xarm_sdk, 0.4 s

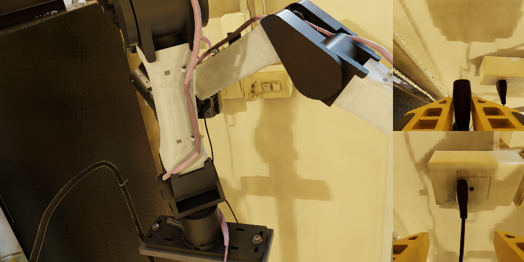R 324 311 1380, 96 3 -27, 4 -100 3, 55. L 334 390 1504, 78 6 -62, 9 -100 1, 15. Camera -403 -8 1687, 81 39 -44, 34 -92 -18
right.set_servo_cartesian([323.7, 311.3, 1380.1, 174.7, -74.2, 7.4])
right.set_gripper_position(494)
left.set_servo_cartesian([333.6, 390.0, 1504.4, 179.4, -51.6, 5.3])
left.set_gripper_position(136)

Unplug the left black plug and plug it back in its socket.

right.set_servo_cartesian([346.9, 311.6, 1375.9, 178.8, -74.1, 4.3])
right.set_gripper_position(486)
left.set_gripper_position(0)
